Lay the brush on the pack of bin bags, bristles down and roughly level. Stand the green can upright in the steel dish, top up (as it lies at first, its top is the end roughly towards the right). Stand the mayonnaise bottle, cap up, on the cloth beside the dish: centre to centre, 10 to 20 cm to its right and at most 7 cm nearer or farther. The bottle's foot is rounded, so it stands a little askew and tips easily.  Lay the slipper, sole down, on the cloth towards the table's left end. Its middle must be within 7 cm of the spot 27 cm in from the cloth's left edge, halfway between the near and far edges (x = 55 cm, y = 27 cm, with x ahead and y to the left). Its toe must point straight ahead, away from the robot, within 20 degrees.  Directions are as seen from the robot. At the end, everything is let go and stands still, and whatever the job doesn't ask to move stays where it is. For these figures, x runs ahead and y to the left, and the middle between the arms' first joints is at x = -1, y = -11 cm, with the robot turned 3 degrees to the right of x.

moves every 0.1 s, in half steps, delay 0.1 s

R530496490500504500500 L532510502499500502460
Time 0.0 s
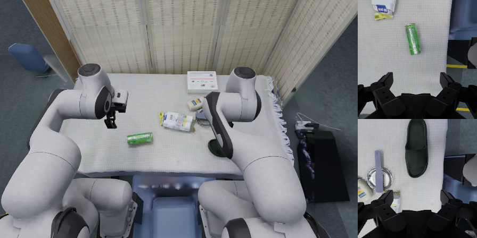C560 R552709362500600499495499400085e547625244 L427708367500600503498503400085e423625246

R561494481500508500500 L566520502499500502460
R609488463500512500500 L614536504500500504460
R645486447500514500500 L650550507500500506468
R664484433500516500500 L669562506500498506477
R668484428498516499500 L674568506498498506487
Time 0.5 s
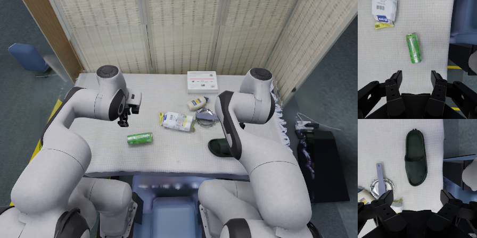C560 R567707359500600500488500401085e546626242 L442711367497600504496503400048e424624249

R664484427498516499500 L671566509498498506500
R661484430497516501500 L671562513496496505500
R662482432496516500500 L674558516496496505500
R663482435496516500500 L678560518494496504500
R652484441493514502500 L680560519494496504500
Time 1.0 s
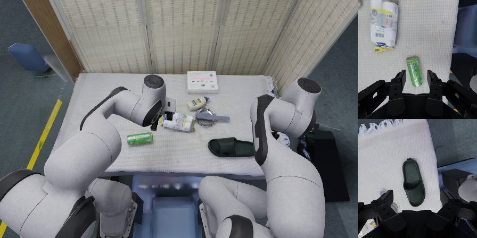C560 R599704347501600503475503403085e543628239 L473721367491600504496504400040e428619263

R642488450493512502500 L680562519496498505500
R597496467490508503500 L679564520496498505500
R556500483491502501500 L681564521496498505500
R524504494489498500500 L683566520494498504500
R510504495491496501500 L685566521494496504500
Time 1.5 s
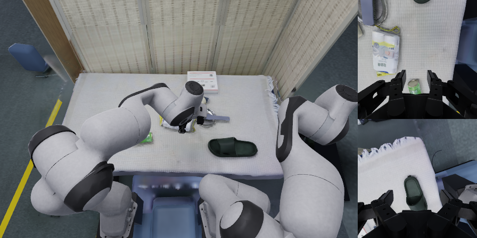C560 R618701340500600504467504406085e544626243 L505730368486599505495504400040e437619287

R507504494491496501500 L686568519491496505500
R505502493492496499500 L682570517491494507500
R504502495494498500500 L682570517490494509500
L682570517492494510500
L681570521494494510500
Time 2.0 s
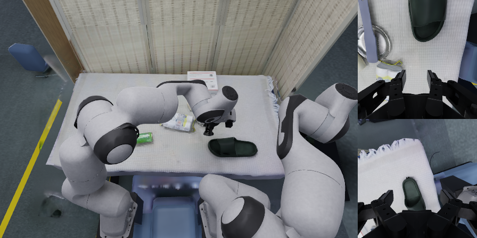C560 R619702340500600501468501405085e545625245 L537740369484599504494503400040e450629315

L680570523496494511500
L678570522496494511500
L675568523497496512500
L629554522498494510500
L620552523499494508500
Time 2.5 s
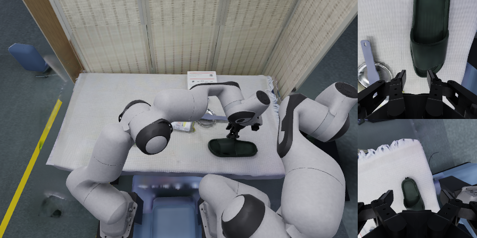C560 R619702339500600500468500405085e545624246 L568750369480598502494501400040e473652328

L601540527500494506500
L587534525500494506500
L559526519
L537520516
L517512517
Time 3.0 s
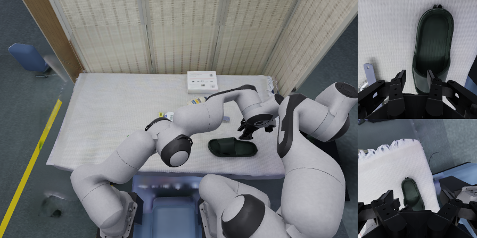C560 R619702339500600500468500405085e545624246 L584756370476597501497500400040e489675325

L503504519
L499502514
L496502509
L499504504
hold
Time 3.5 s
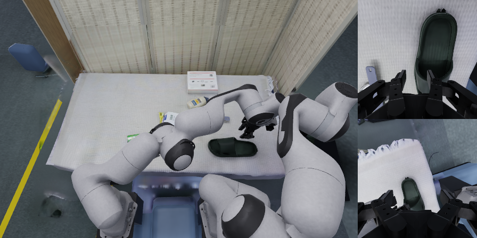C560 R619702339500600500468500405085e545624246 L585757372476597500497500400040e492682324

hold
hold
hold
L497498503
L497498503
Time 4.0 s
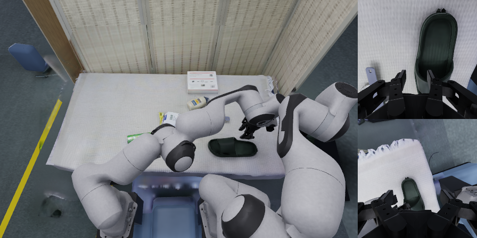C560 R619702339500600500468500405085e545624246 L586757372476597501496500400040e493683323

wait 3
L492516499
L484534496
L477562498
L472584495
L470586495
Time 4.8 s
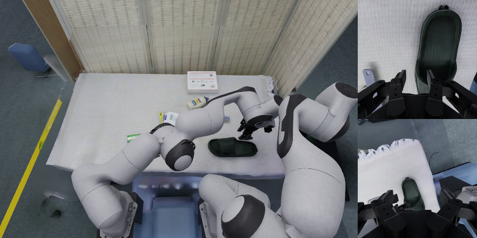C560 R619701339500600500468500405085e545625246 L584763373475597500496499400040e492683325

L468580494
L474558494
L481542493
L488520493
L494506493503496497500
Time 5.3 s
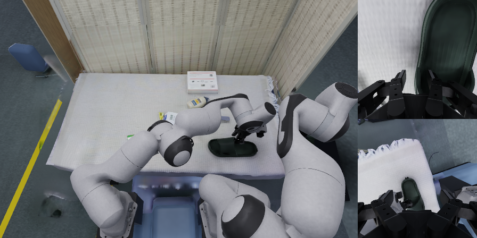C560 R619702339500600500468500405085e545625246 L580777373474597500494498400040e490683328

L496498494503496497500
L496496494503496497500
L496496494503496497500
L496496494503496497500
L492498493
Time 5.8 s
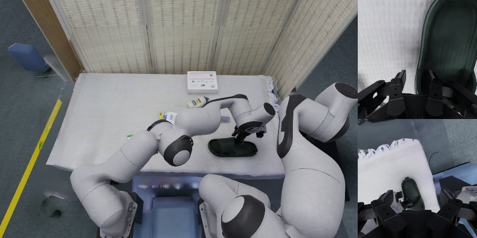C560 R619702339500600500468500405085e545625246 L581777373476597500495499400040e489683328

L489504489
L488510487
L492514486
L495512490
L500506496
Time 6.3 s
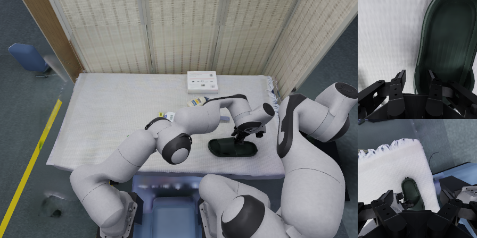C560 R619702339500600500468500405085e545625246 L579776372476597501496500400040e488679329

hold
L503498503
L503498503
L503498503
hold
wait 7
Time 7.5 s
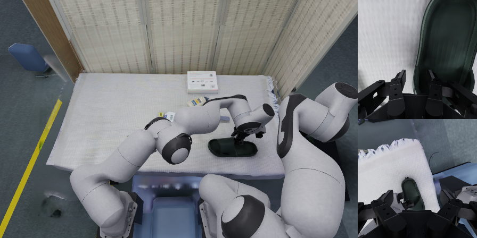C560 R619702339500600500468500405085e545625246 L579777372476597501496500400040e488679329

hold
hold
L501504498499502502460
L501504498499502502460
L501504498499502502464
L501504498499502502473
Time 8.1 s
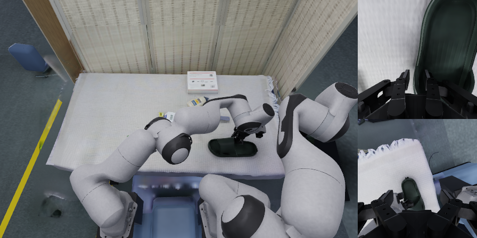C560 R619702339500600500468500405085e545625246 L579776372476597501496500400022e488679329

L501502498500500500482
L500504500500500500490
L500506500500500500491
L500504500500500500491
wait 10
L500470500
L500438500
L486390503500504500491
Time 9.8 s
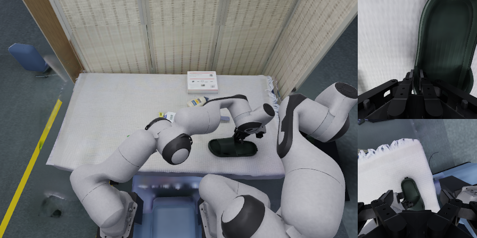C560 R619702339500600500468500405085e545625246 L579776372476597501496500400009e488679329

L470344505500506500491
L416350517500518500491
L365378522497528501491
L314424524495534502491
L287460524495538502491
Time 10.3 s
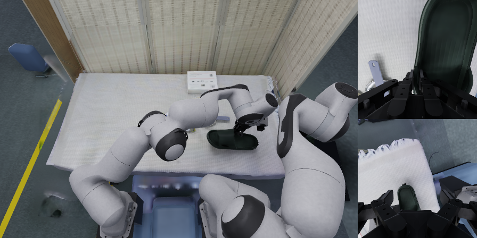C560 R619702339500600500468500405085e545625246 L574758378477597505486502401009e482666329

L271486514496542505491
L262502495495544507491
L264508483497546507491
L271500486500544504491
L280486496502544501491
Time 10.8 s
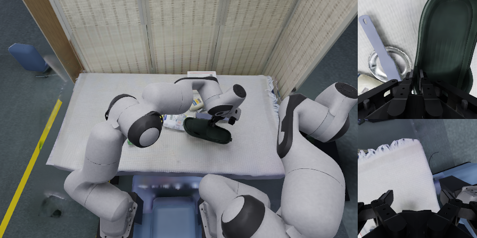C560 R619702339500600500468500405085e545625246 L541757389478597508461499408008e460644331

L286474504504544500491
L288470509504544500491
L290472510504544500491
L294476512506542500491
L295478514506542500491
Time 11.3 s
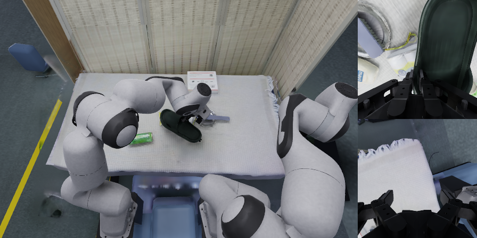C560 R619702339500600500468500405085e545625246 L506757395481597513437498422008e443630323

L297480513506542500491
L301480515504542500491
L304480513504542500491
L308480513505540498491
L313480513505540498491
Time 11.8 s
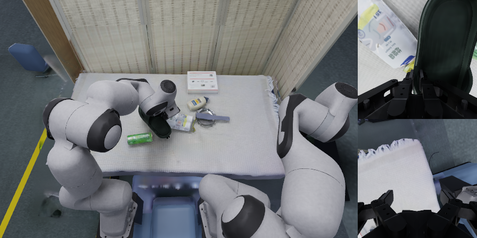C560 R619702339500600500468500405085e545625246 L471757404485597518418498443008e432624315

L315482511503540497491
L317482512503540499491
L321484514503540499491
L324484517505540498491
L326484518505540498491
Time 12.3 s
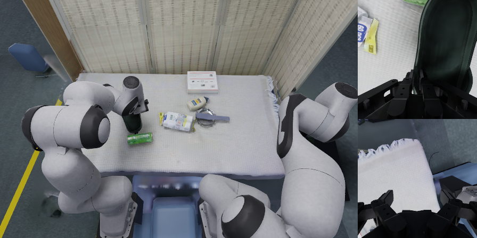C560 R619702339500600500468500405085e545625246 L437756411492598521405499468008e424622312

L329488519505540498491
L332494522504538500491
L362524523504532500491
L389554525504526500491
L439580519503516497491
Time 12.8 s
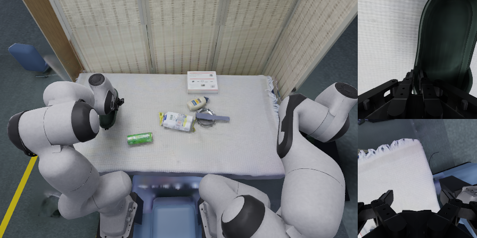C560 R619702339500600500468500405085e545625246 L405756416497597523400498492008e416624314

L473596513504508495491
L494592510
L499578508
L495554507
L493534508
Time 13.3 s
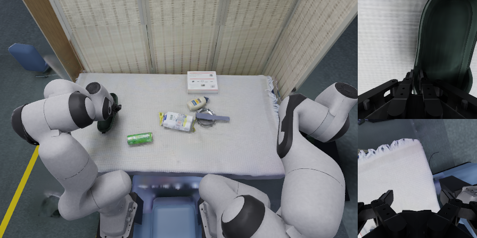C560 R619702339500600500468500405085e545625246 L400773417500597522400500499008e408631326

L493512508
L492502503
L496502500
L494502498
L494500498
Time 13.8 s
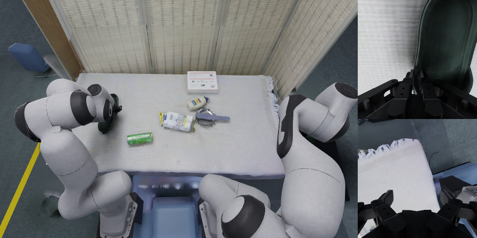C560 R619702339500600500468500405085e545625246 L400776418500597523400500500008e408633329

L494500498
L497500497
L498500495
L500500494
L500500494
L500500494
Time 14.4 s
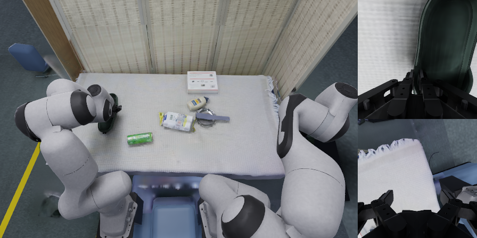C560 R619702339500600500468500405085e545625246 L399776418500597525400500498008e408633329

L501500492
L501500492
L500500494
L500500494
L500500494
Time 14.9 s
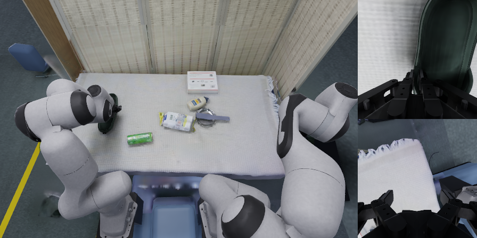C560 R619702339500600500468500405085e545625246 L399776418500597525400500498008e408633329

L502500494
L502498494
L501498496
L501498496
L501498496
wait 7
L499498502497500501527
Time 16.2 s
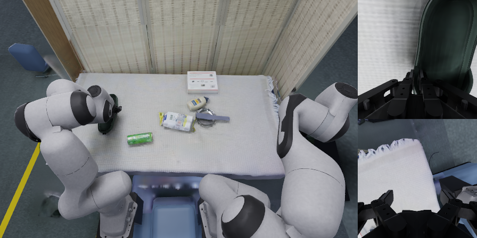C560 R619702339500600500468500405085e545625246 L399776417500597525400500497008e408633329

L499498502497500501527
L499498502497500501526
L499496504500500500517
L496496505500502500508
L496496505
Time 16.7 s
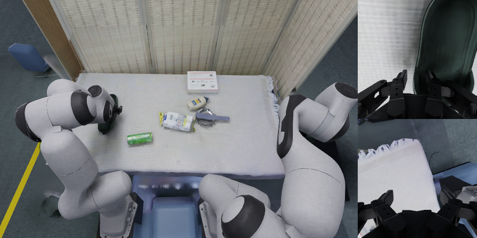C560 R619702339500600500468500405085e545625246 L400776417500597524400500497036e408633329

L496496505
L496496505
L496496505
L496498505
L499500504
hold
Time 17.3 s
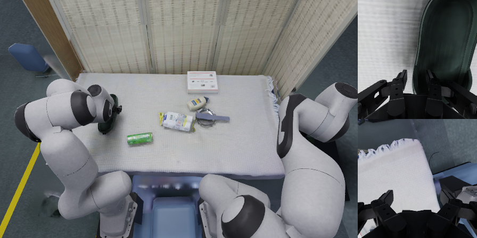C560 R619702339500600500468500405085e545625246 L399775417499597524400500497036e408633328

hold
L504502501
hold
hold
hold
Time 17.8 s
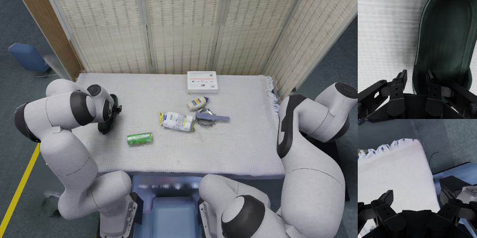C560 R619702339500600500468500405085e545625246 L399775417500597524400500498036e408633328

hold
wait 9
R479516522499498502475 L499482491
R458534542499496502475 L500462483
R424560573501492503479 L500424466
R400578596500490504488 L499390448
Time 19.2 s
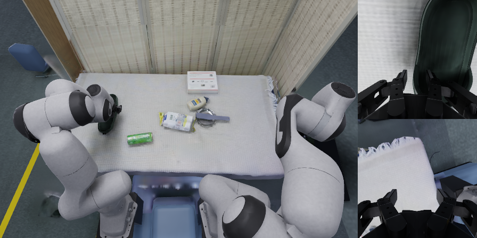C560 R617704342500600501470501405067e546624246 L400774417501597524400501498036e408632327

R384590609500490506500 L499376435
R380594614499490508500 L499378426
R383594613499492508500 L498412433500500506500
R385594612499492508500 L500448446500500506500
R387594613499492508500 L499476459
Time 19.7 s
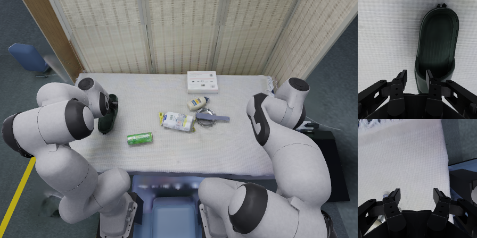C560 R596720362499600502478502403060e551621256 L400757412501597524400502498036e413623313

R389594613499492508500 L499492470
R390596616497492507500 L499496476
R390596618497492507500 L499494480
R393596621495492507500 L498492484
R393596626495492507500 L500490489
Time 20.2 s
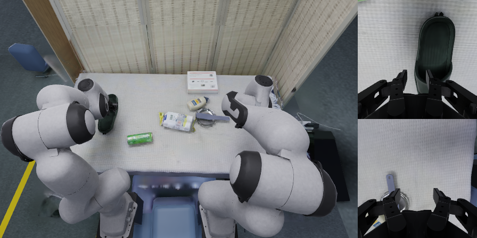C560 R574737381495600503485502401060e553617278 L400756409501597523400501498036e415622310

R393598630495492507500 L500492494
R393600632497492507500 L501494498
R399596626497494507500
R405592617497494507500
R439566586498496506500 L500504504
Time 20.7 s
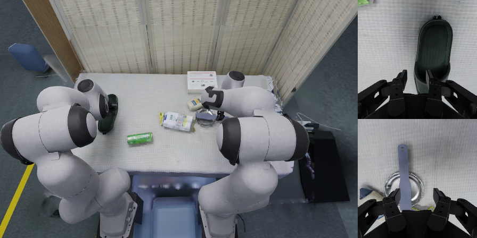C560 R553752401493600502491501400060e550620304 L399754408499597524400500498036e416621307

R467540558498498506500 L500504504
R488518536 L500504504
R495504524 L500504504
R496498516 L500504504
R496500511 L500504504
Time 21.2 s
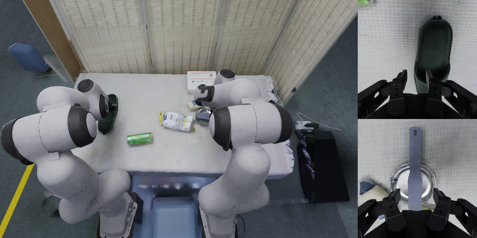C560 R548759408493600501493501400060e547624315 L399754407499597524400500498036e416621307

R496502509 L500504504
R498504506 L500504504
R497504501 L500504504
R498504499 L500504504
R497502497 L500502504
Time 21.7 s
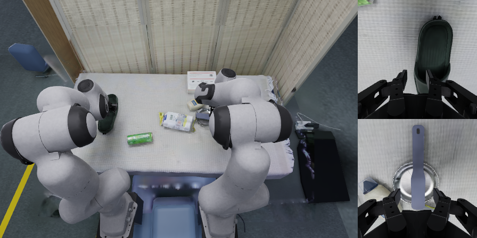C560 R547759410491600502492501400060e547625316 L400755407499597524400500498036e416621307

L499502504
L499500504
hold
hold
hold
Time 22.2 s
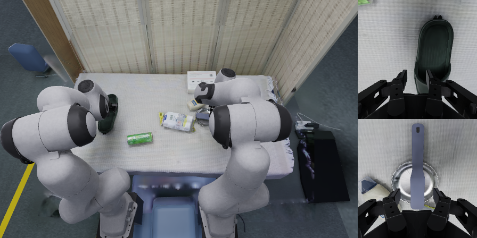C560 R547759410490600501493500400060e547625317 L400755408500597524400500498036e416621308

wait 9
R499524497
R497550497
R494582498
R493610502
R495608507
R496596509
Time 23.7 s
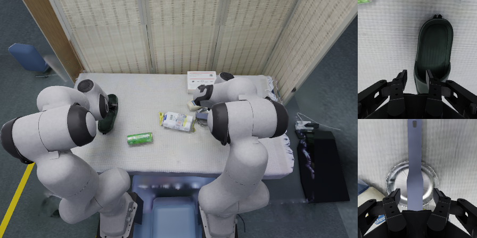C560 R546768408489599499493498400060e546628321 L399755408500597524400500498036e416621308

R499564513
R500536515
R501516520505502498500
R501508520505502498500
R502508518505502498500
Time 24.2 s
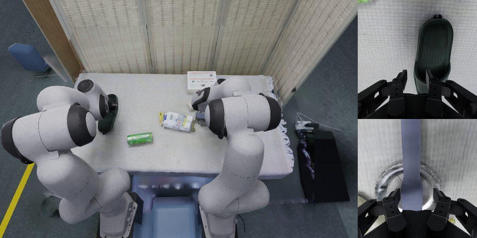C560 R545777408490599498493497400060e546632328 L399755408500597524400500498036e416621308

R503508514
R502510511
R501510509
R498508506
R499504504
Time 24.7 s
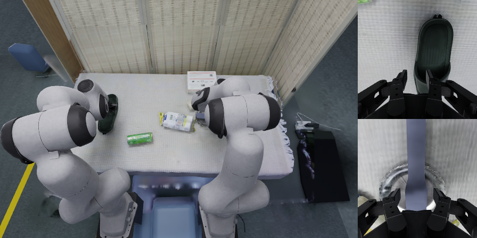C560 R546777409490600500493499400060e545632329 L399755408500597524400500498036e416621308

hold
hold
hold
hold
hold
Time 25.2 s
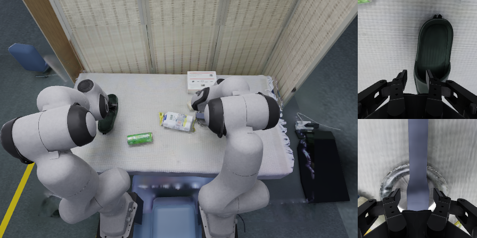C560 R546778410491600500492500400060e545633329 L399755408500597524400500498036e416621308

R499498497
R499498497
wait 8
R499498497500498500460
R501498498500500500460
R501498496500500500460
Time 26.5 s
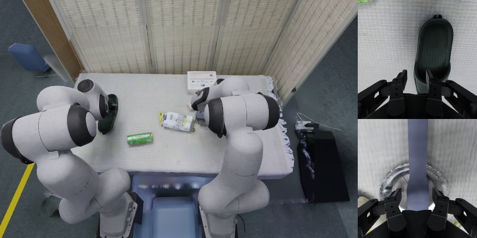C560 R545778410491600500492500400052e545633329 L399755408500597524400500498036e416621308

R501498496500500500460
R501498496500500500463
R501498496500500500464
R501498496500500500464
R501498498500500500464
